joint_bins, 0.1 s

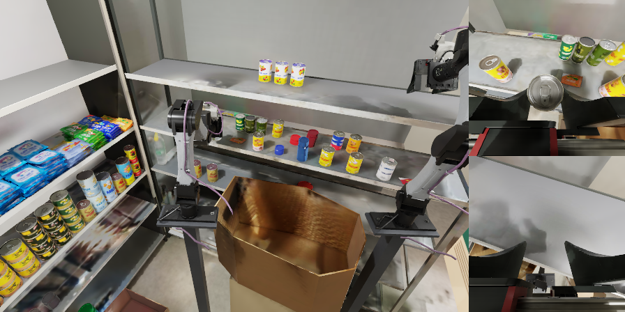R joints -17 75 116 -75 -14 -9, 275 -446 416, 84 -1 -55, -1 -100 0, 87. L joints -4 104 44 47 6 1, 485 349 102, 96 -17 -22, -17 -98 2, 58. Camera -650 189 779, 80 4 -60, 5 -100 0

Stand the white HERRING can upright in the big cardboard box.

128 128 128 128 128 128 255 115 113 113 124 114 126 49
